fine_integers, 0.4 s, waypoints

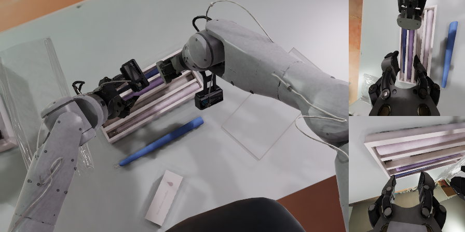R 557 -75 63, 17 33 -93, -20 93 29, 61. L 526 45 100, 35 -56 -75, -93 -28 -23, 36. Camera 192 33 1288, 20 -6 -98, -29 -96 0
55711,-7515,6310,-2604,28912,4698,6072,52611,4451,10009,21350,-17290,9758,3598

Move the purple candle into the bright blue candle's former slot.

55717,-7535,6316,-2618,28909,4678,6002,53006,4644,5859,21222,-17152,10487,3568
